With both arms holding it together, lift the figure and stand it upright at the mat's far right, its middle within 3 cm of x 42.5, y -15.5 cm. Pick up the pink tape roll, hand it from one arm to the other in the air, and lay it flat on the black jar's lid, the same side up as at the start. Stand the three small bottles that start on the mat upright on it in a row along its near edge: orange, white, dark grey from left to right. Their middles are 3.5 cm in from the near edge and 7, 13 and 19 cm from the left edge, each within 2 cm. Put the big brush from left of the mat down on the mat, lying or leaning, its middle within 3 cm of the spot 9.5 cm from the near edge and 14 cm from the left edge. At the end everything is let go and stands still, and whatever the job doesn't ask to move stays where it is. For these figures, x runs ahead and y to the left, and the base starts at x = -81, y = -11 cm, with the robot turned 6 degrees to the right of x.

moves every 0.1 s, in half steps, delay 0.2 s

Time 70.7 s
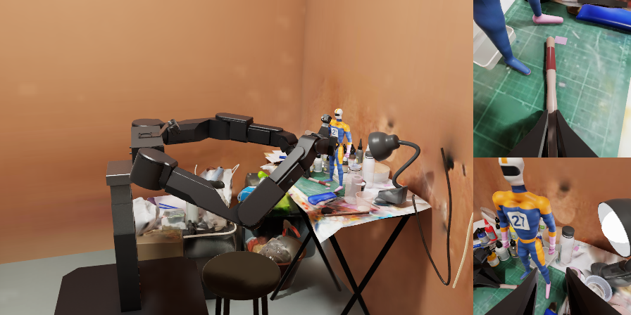C520 R597639671564523573575499434030e516674597 L580691710547573450427500432008e490643770

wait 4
L500502500500500500517
L500502500500502500517
L500502500500500500514
hold
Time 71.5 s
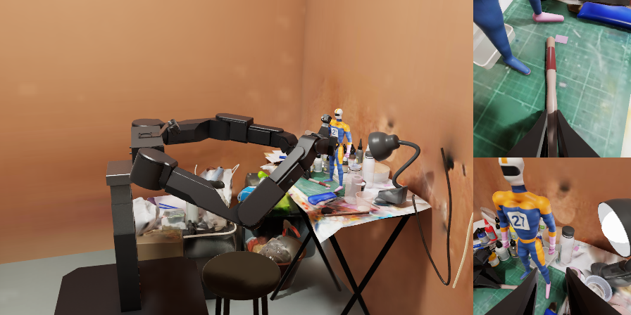C520 R597639671564523573575499434030e516674597 L580691710546573450426500432022e491643770

hold
hold
hold
L494482501
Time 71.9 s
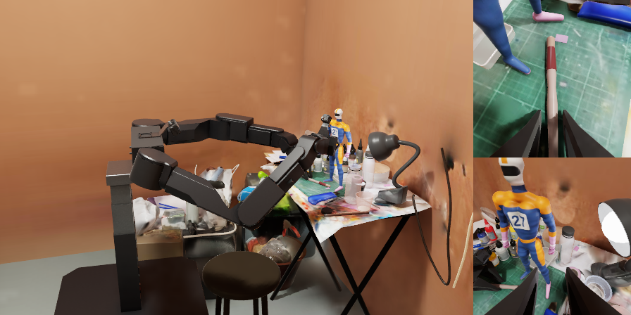C520 R597639671564523573575499434030e516674597 L581691710547573450427500432024e490643770

L487462501
L482430506498492498512
L485402523497482495511
L485408532495476493520
L488432528496470491514
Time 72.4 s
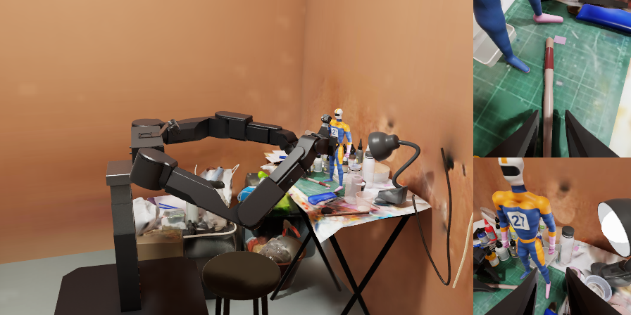C520 R597639670564523573575499434030e516674597 L579684712549574454432500426034e488640772

L484462525495468493508e474506535
L483474523495470493500e479512530
L485480523493468494500
L486488528497468495500
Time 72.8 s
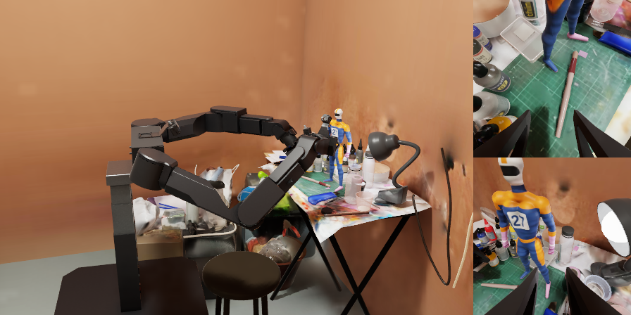C520 R597639670564523573575499434030e516674597 L578674720563570468454501411047e484637779

L486486528497468493500
L486486528497468493500
L488492528497468493500
L490498527497470493500
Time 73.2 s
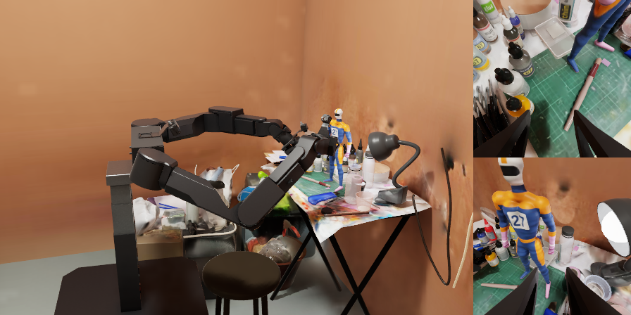C520 R597639670564523573575499434030e516674597 L577673727572568486480501402047e482638781

L491502514498484498500e500520502
L492506507498490498500e502520500
L494508509497486497500
L494506509498486498500
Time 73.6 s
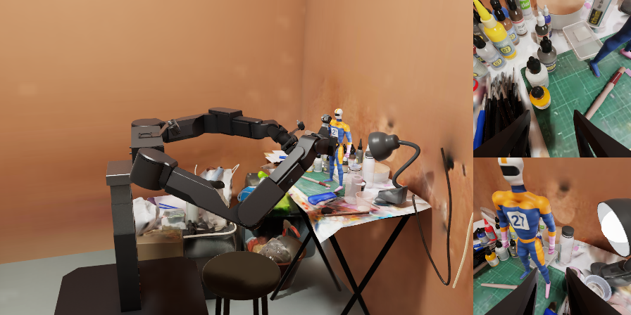C520 R597639670564523573575499434030e516674597 L576673732575566498497501400047e482640781

L495506505498490498500
L497506495
L497508493498496500500
L498508498500494498500
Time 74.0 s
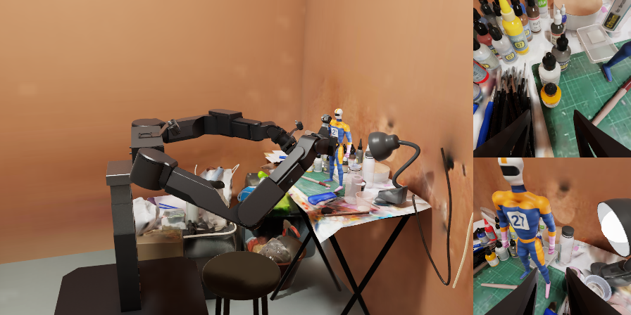C520 R597639670564523573575499434030e516674597 L575675735576565504506500400047e483641781

L497510497500494498500
L497508495
L497506493
L498502491
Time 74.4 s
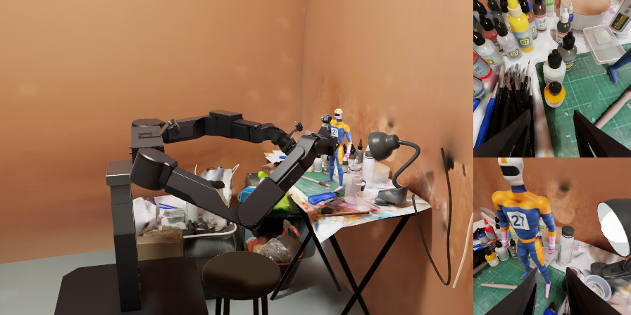C520 R597639670564523573575499434030e516674597 L575676736576564508511500401047e483642780

L497502493
L497502493
L497502493
L499502496
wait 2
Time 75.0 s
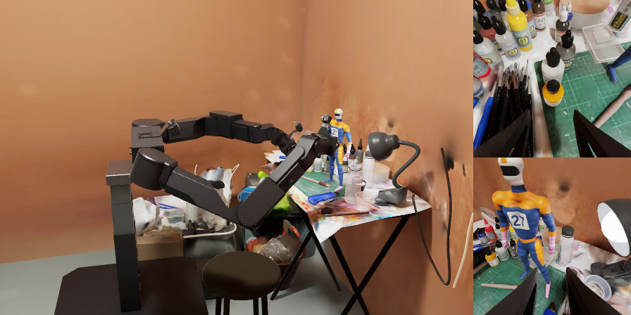C520 R597639670564523573575499434030e516674597 L575676735576564508510500401047e484643780

hold
L516516501
L530530502
L543546507
L549546519
L544538522
